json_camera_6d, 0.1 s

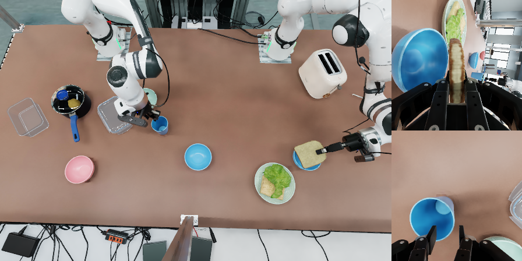R -216 -61 957, 9 33 94, -95 -24 18, 37. L 579 101 928, -89 33 31, -38 -16 -91, 20. Camera 1036, 0 -32 -95
{"right": {"position": [-0.216, -0.061, 0.957], "rotation": [-0.287, 0.914, -0.288, -0.953, -0.243, 0.179], "gripper": 0.037}, "left": {"position": [0.579, 0.101, 0.928], "rotation": [0.255, 0.929, -0.268, -0.380, -0.159, -0.911], "gripper": 0.020}}

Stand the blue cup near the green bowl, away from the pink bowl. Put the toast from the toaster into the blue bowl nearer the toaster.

{"right": {"position": [-0.216, -0.099, 0.965], "rotation": [-0.296, 0.907, -0.299, -0.955, -0.276, 0.109], "gripper": 0.036}, "left": {"position": [0.583, 0.113, 0.939], "rotation": [0.255, 0.920, -0.298, -0.396, -0.182, -0.900], "gripper": 0.020}}
